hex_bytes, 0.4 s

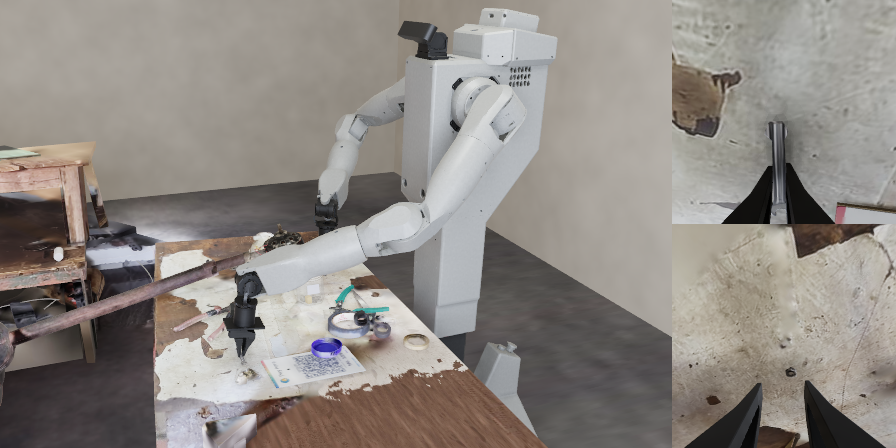R -31 908 2070, 1 100 1, -26 2 -97, 31. L -259 929 1525, -13 99 -4, 93 13 34, 9. Camera 948, 0 34 94, 100 0 0

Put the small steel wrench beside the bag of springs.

81581B82C7F57F5806AA48097F67EE7FD7F47F8BC1
